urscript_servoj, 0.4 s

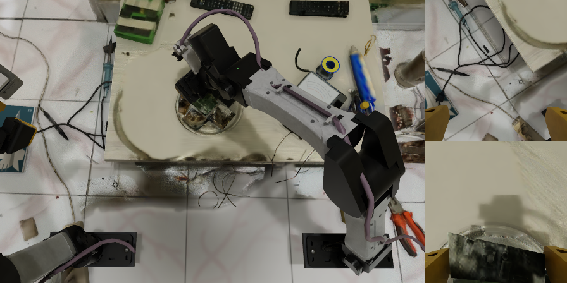R joints 40 126 100 -28 -3 -4, 420 62 83, 40 43 -81, 72 -70 -1, 72. L joints 30 82 86 -84 21 63, 258 393 228, 32 -22 -92, -56 -83 0, 77. Camera 83 16 743, 25 0 -97, 1 -100 0
servoj([0.7028, 2.1921, 1.7383, -0.4907, -0.0555, -0.0737]) # right
rq_move(59) # right
servoj([0.5225, 1.4344, 1.5000, -1.4666, 0.3639, 1.0972]) # left
rq_move(47) # left

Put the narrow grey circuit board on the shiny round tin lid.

servoj([0.6929, 2.1705, 1.7171, -0.4729, -0.0252, -0.0588]) # right
rq_move(169) # right
